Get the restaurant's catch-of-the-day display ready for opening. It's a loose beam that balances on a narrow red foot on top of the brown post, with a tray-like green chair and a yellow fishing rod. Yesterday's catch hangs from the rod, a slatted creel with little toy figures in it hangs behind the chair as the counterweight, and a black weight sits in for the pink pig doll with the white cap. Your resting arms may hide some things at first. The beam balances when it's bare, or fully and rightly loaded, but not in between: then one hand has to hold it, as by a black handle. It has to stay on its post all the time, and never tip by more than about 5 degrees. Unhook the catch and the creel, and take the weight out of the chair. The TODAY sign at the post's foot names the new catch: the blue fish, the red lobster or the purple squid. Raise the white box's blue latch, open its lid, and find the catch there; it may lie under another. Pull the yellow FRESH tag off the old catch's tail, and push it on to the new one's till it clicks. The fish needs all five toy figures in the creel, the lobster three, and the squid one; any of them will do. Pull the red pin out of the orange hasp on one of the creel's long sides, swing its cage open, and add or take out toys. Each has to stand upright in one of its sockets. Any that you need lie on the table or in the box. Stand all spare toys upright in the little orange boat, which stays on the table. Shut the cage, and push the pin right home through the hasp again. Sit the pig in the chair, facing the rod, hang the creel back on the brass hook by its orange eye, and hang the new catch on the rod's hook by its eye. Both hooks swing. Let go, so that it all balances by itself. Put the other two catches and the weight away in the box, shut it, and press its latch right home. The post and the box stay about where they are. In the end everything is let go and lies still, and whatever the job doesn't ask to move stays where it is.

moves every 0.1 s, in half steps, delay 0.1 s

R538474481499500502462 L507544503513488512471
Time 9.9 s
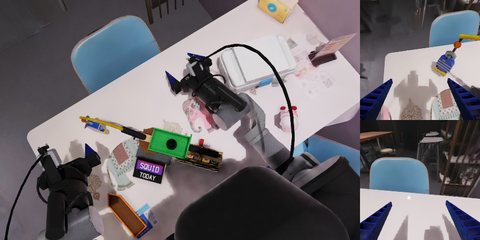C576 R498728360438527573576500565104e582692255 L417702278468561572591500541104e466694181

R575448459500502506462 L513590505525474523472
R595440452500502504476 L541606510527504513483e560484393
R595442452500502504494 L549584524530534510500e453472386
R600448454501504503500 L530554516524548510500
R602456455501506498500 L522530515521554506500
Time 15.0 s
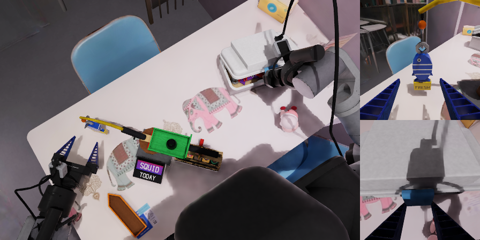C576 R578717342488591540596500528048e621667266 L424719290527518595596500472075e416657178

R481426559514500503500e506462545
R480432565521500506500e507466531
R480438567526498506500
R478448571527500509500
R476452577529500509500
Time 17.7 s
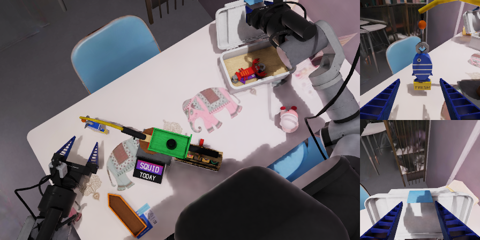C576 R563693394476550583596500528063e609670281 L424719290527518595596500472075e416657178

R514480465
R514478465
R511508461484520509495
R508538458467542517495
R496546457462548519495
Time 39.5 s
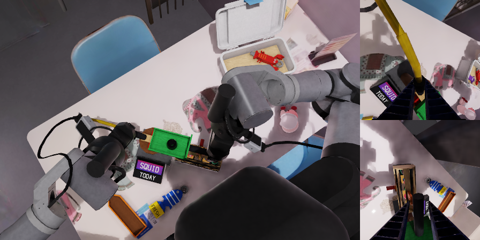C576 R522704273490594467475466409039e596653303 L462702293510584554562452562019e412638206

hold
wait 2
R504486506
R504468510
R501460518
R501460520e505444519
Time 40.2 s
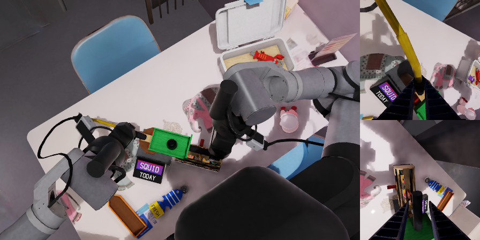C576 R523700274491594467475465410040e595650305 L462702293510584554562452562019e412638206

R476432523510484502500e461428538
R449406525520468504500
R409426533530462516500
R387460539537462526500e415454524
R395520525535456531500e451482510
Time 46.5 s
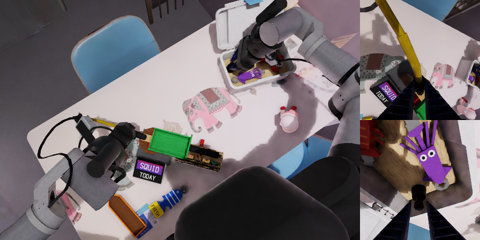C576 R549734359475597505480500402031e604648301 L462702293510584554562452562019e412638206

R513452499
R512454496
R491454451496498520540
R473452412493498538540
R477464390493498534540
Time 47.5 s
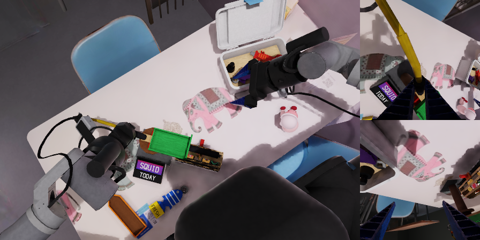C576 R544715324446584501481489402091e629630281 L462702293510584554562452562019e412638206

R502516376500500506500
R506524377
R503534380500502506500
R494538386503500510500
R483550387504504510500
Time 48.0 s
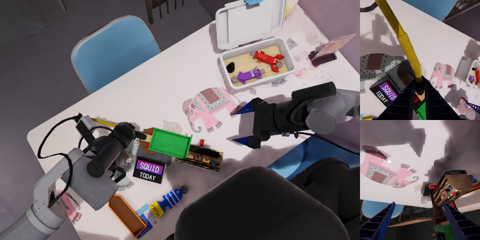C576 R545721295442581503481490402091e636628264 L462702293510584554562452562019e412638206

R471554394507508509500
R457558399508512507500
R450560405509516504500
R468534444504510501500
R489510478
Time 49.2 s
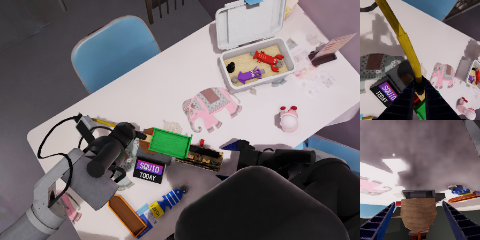C576 R532736271437577514475498403091e632654231 L462702293510584554562452562019e412638206

R474504507499500502460
R491500501499500502460
R501502498500500500473
R500502500500500500486
R500500500500500500486
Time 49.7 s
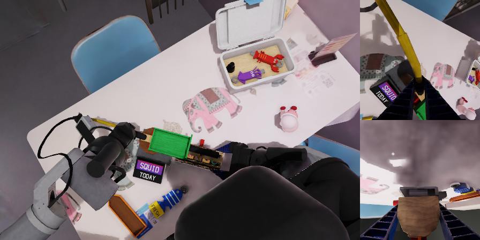C576 R528737272437576514475497403065e629659231 L462702293510584554562452562019e412638206

R501500498500500500486
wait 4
R498494495495500502490
R497488490488500504490
R494488483478500506490
R489488478471500508490
R490492477468500509490
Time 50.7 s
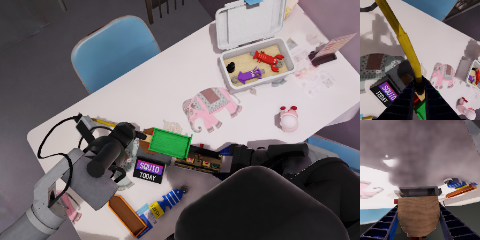C576 R527735268434575504475484405064e631657236 L462702293510584554562452562019e412638206

R491492475468498511490
R491490475468498511490
R493488475467500508490
R492486477478500506490
R492486477490500503490
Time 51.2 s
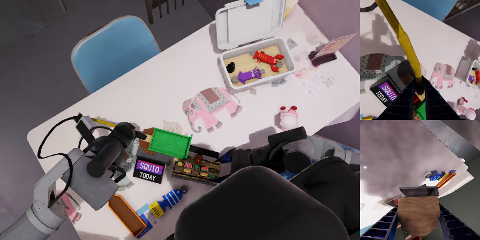C576 R525732261428567483478454414064e633655249 L462702293510584554562452562019e412638206

R491484473
R490482470
R489482468
R489482468
R494488478
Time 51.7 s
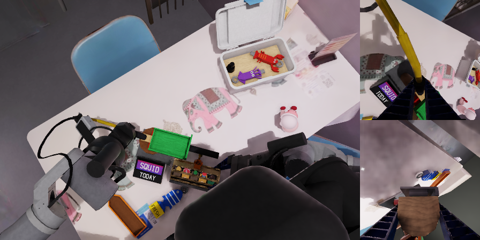C576 R523729255428567481477452415064e633654247 L462702293510584554562452562019e412638206

R496494490
R498498495
R497496497
R497496497
R497496497
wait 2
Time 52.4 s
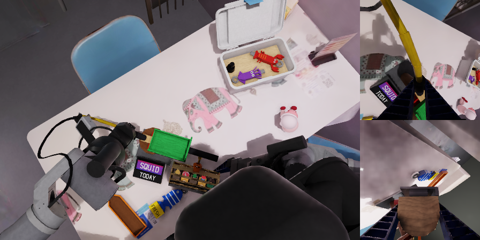C576 R523728253428566481478451415064e634654245 L462702293510584554562452562019e412638206

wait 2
R500492500
R500486500
R500482496
R499482493
R499488493
R498496499
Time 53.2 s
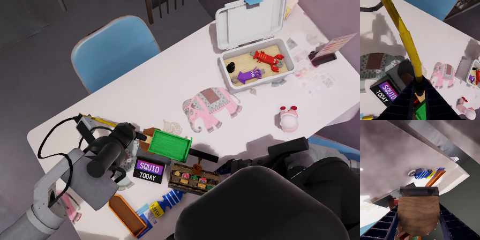C576 R522724252428566481478451416064e634653244 L462702293511584553562452562019e412638206

hold
hold
R501510507
R504520512
R507524520
R507522525504500500490
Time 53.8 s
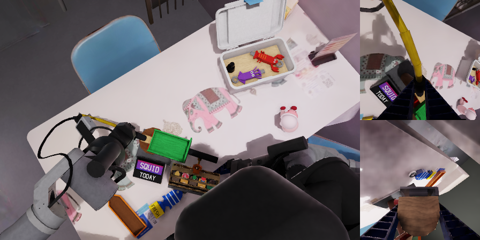C576 R523726252428566480478451416064e634653245 L462702293510584554562452562019e412638206

R507518526507500499490
R507516525507500499490
R507512526508500497490
R509512527508502497490
R503502514
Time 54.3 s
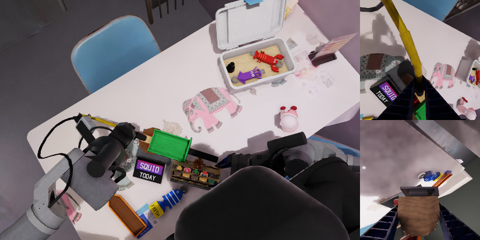C576 R524730258429568483478456413064e633654247 L462702293510584554562452562019e412638206

R499498502499502502490
R494492493
R497494492497500501490
R496492490
R496492490497500501490
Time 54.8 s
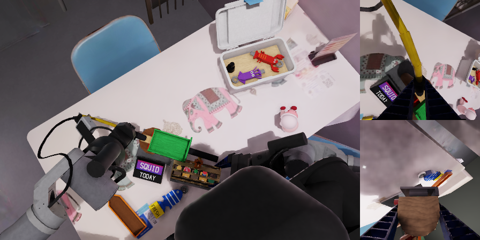C576 R524730257428568483478455413064e634654247 L462702293510584554562452562019e412638206

R496492490
R496492490
R496492490
R494492489
R496494494
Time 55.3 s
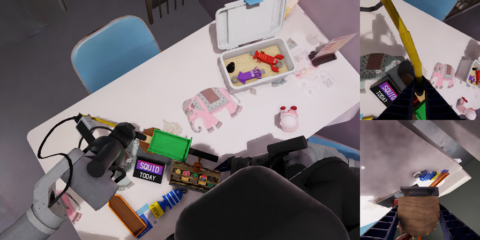C576 R523728254428567482478454414064e634654245 L462702293510584554562452562019e412638206

hold
hold
hold
R499498493
R497496486
R496496488
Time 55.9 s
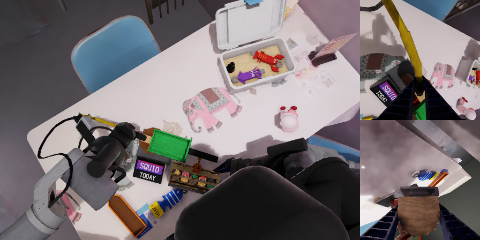C576 R522727253428567483478455414064e633654243 L462702293510584554562452562019e412638206

R498500495
R501500498
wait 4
R501512503499512497490
R502522505499522497490
R504520512503516497490
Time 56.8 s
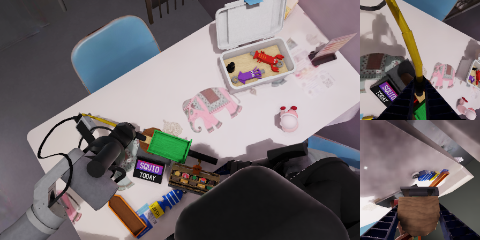C576 R522728252428568486474455415064e633655239 L462702293510584554562452562019e412638206

R507518520508506497490
R509514527513502494490
R510512530517502494490
R509508527519500495490
R506506528520500493490
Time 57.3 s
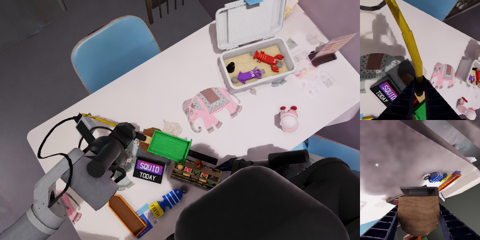C576 R524732257431572496468465412064e631656232 L462702293510584554562452562019e412638206

R505506530520502493490
R506504528519502495490
R504502517512502496490
R501498507
R499498504
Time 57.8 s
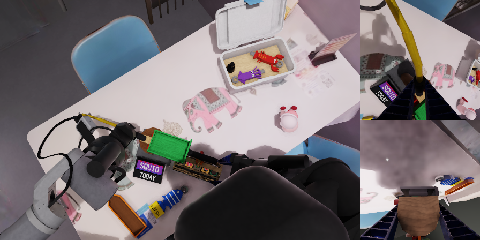C576 R526734262434575507467479408064e629657226 L462702293510584554562452562019e412638206

R499500504
R499500504
R499498504
R499498504
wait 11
R499498493492500503490
R494496487484500507490
R496498483483498506490
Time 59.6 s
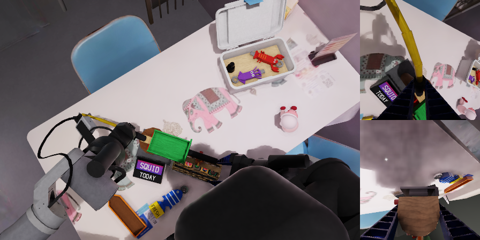C576 R525733262433574505466475409064e630657227 L462702293510584554562452562019e412638206

R497498481481498505490
R499498482483500504490
R498498484486500503490
R498496484488498504490
R499496487490498503490
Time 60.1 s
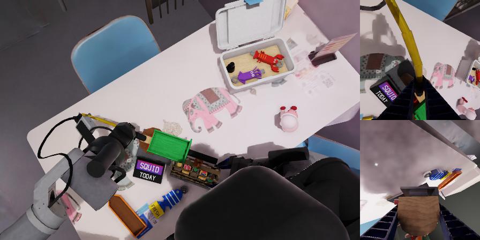C576 R523731258429570494468461414064e632656234 L462702293510584554562452562019e412638206

R499498487490500503490
R498496484488500502490
R501500492493500501490
R504502495
R503504497
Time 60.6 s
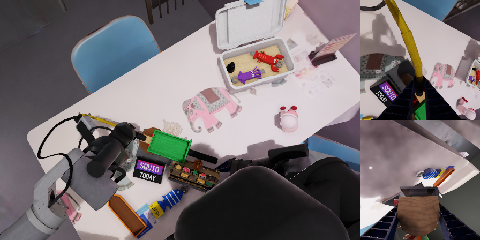C576 R523730255427567489469454417064e632655238 L462702293510584554562452562019e412638206

R503504497
R503504497
R503504497
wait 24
R500502500
R500504500
hold
hold
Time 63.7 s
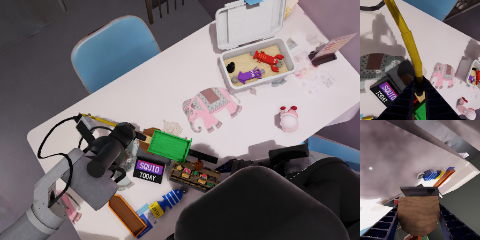C576 R523731255427568489469453417064e633655238 L462702293510584554562452562019e412638206

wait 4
R497498497
R495496491
R494494487
R497492486
R495492485
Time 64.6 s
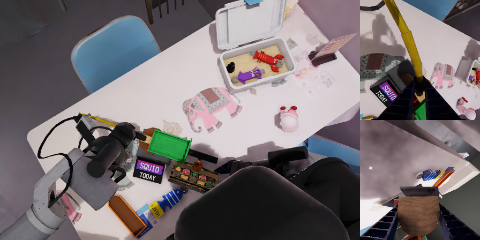C576 R522730254427568489469454417064e632655236 L462702293510584554562452562019e412638206

R494490483
R494488483
R494490483
R496494488
R499496493
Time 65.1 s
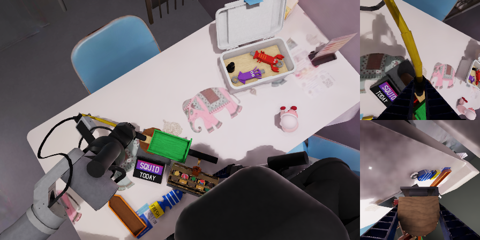C576 R521728250427568489469454417064e632655234 L462702293510584554562452562019e412638206

hold
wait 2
R506508502503470503490
R510516508509440506490
R518522520515430506490
R520516510512432507490
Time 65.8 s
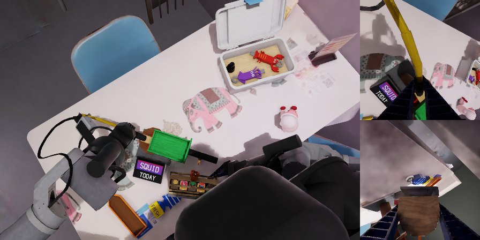C576 R522729249430565471496456411064e632656252 L462702293510584554562452562019e412638206

R525512508510432506490
R527506509508432507490
R531500514507434509490
R535494516507434509490
R537492526507434509490
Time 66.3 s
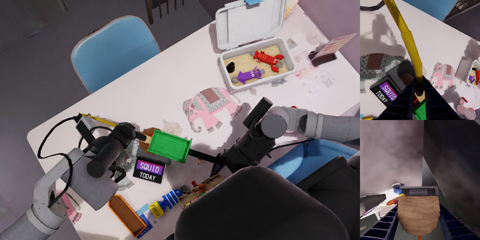C576 R530730250455564438554465424064e621660277 L462702293510584554562452562019e412638206

R538492535506434511490
R536498549506434511490
R535500557504434510490
R527506571504434512490
R522512580504434512490
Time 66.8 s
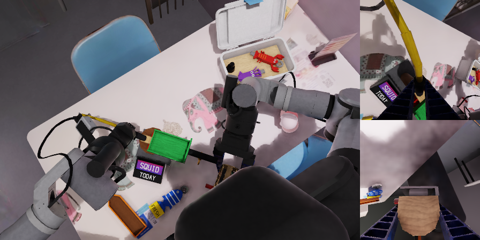C576 R540729260492564424593477471064e601664292 L462702293510584554562452562019e412638206

R512518582504434512490
R501520584506436513490e377480548
R482524577505436515490e369474538
R475528574505434515490
R451530553506436517490
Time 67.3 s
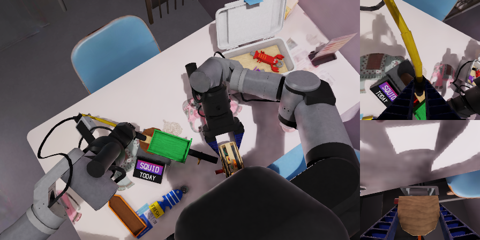C576 R540735280528569433595492531064e571663302 L462702293510584554562452562019e412638206

R435530539505438519490
R441540517505456515490
R457550504505474509490e416494468
R484540502501490503490e447496477
R499524508
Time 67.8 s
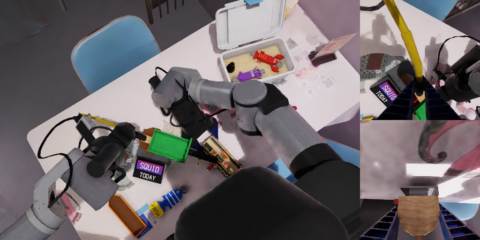C576 R527746285542576450574504567064e544662297 L462702293510584554562452562019e412638206

R505510509503502497522
R501502503503500499522
R501500503500500500515
R502500505
hold
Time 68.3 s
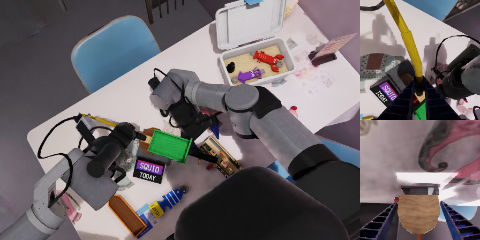C576 R527748286542576451574502568084e540662295 L462702293510584554562452562019e412638206

hold
hold
hold
hold
hold
hold
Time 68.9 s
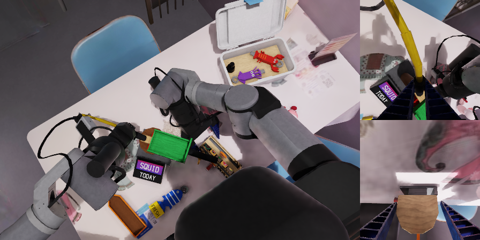C576 R527748286542576451574502567084e540662295 L462702293510584554562452562019e412637205

R492484510 L500500500500500500524
R484470519 L500500500500500500524
R478464523 L498482488500500500518
R478464523 L494462476
R502436522510530497483 L494452472
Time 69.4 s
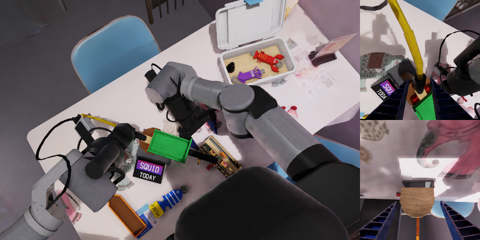C576 R524742290543576451574502568084e539658296 L461700292511584553562452563042e412636204

R529408520520558493483 L497454471
R551386518525570493490e704416610 L500496435488482482528
R550378505526572493500e692396579 L503538402475462464528
R551378490529570488500e667392545 L506574395465454464516
R539388477527562485500e634402515 L510586405461454467500e500538461
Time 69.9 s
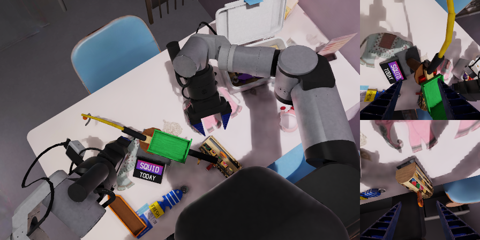C576 R530720294522583449597487521068e567643311 L461699276515588546540452578068e409632192

R519396454526554483500 L517596414461456469500e506554468
R508400436528552479500 L523602421461454467500
R496414414524540477500 L529598421468450466500
R487426402523532475500 L533594416475448466500
R474444393521526474500 L535588406476450473500
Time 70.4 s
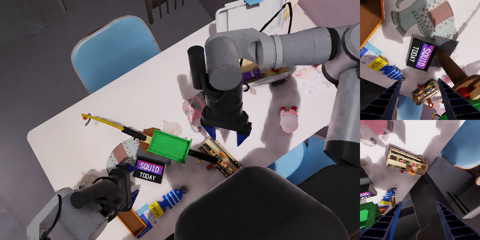C576 R533695279518591461588468466068e584624313 L466723255527592527489475596069e411643182

R467458390521520474500 L536582398476450480500
R458484389520518478500 L540576395475450488500
R449504391523516481500 L538578395471448493500e538554433
R443536406524516488500 L528544436481472494500e527538459
R437560421524514494500 L513512477494494498500
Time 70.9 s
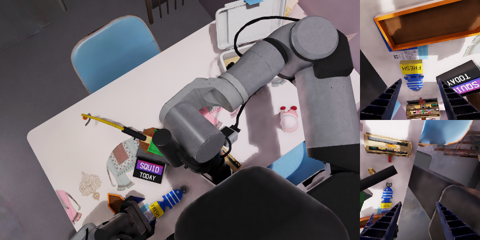C576 R522690251530592475570461441068e555619312 L474742232528594520445498584069e416652167

R439582443521514502500
R440598461520514508500 L503500497
R447608481519514512500
R452612491517514516500
R459614501514514519500
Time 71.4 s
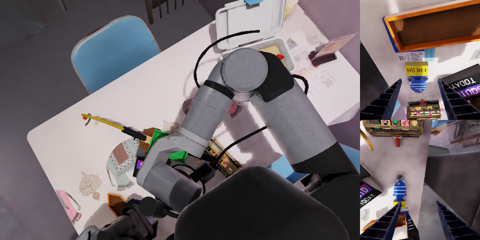C576 R505713240521597490563479425068e531626302 L475743231528594520444499583069e418653165

R462616504512512520500
R465618512511512522500
R466618514511512522500e510592485
R486570507506506511500e513564490
R505522498
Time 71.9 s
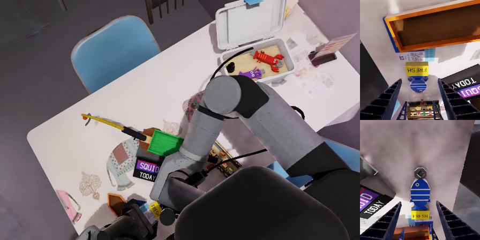C576 R494742243500600501557500418068e528642297 L475743231528594520444499583069e418653165

hold
hold
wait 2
R499522493 L507520499
R494540489 L514540497
R496550490 L517548500
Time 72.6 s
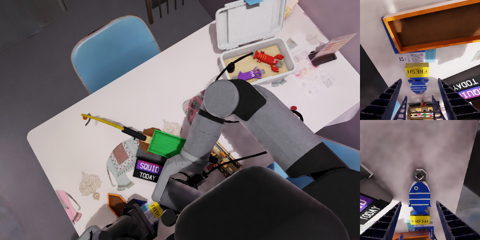C576 R494746242500600501557501418068e529647296 L476746231528594520445499583069e418655165

R499550497e522554489 L515548506
R502530501498502499464e523542496 L507528505498498499466
R501508496496504499464 L500510500498498499466
R497500501498502499477 L497502501500500500479
R498500499500500500486 L497502503500500500486
